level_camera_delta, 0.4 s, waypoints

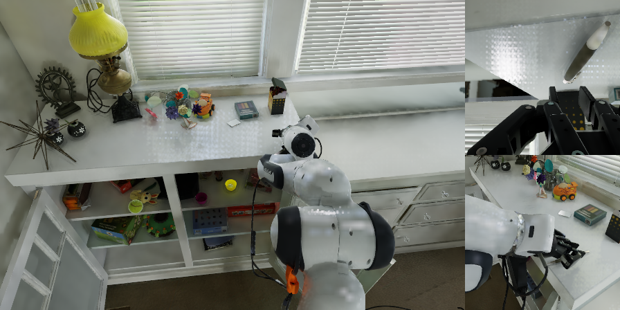R 226 756 887, 6 55 83, -100 -1 7, 29. Camera 793, 0 71 71, 100 -1 0

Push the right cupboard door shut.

R545487440478509506499
